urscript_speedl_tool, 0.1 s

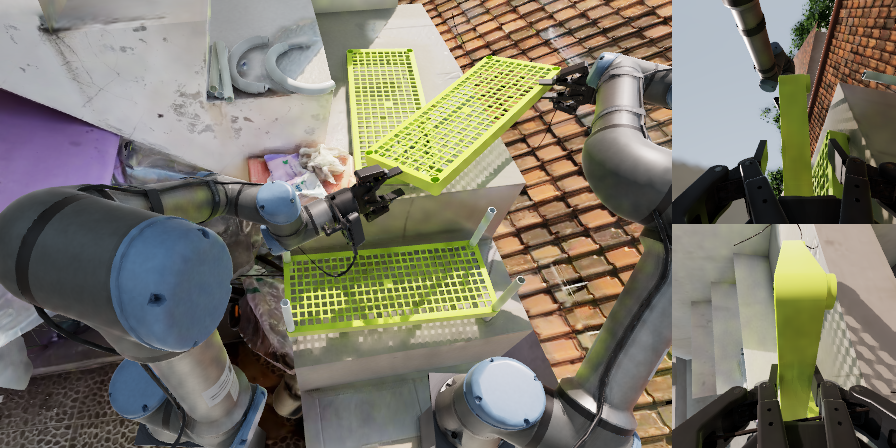R 530 630 860, -91 24 34, 20 97 -14, 32. L 140 667 579, 90 -12 41, 20 97 -14, 60. Camera 1019, 0 82 57, 100 0 0

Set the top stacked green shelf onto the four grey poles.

speedl(in_tool([0.000, 0.000, 0.000, 0.00, 0.00, 0.00]), a=5) # right
rq_move(254) # right
speedl(in_tool([0.002, 0.006, -0.010, 0.00, 0.00, 0.00]), a=5) # left
rq_move(80) # left
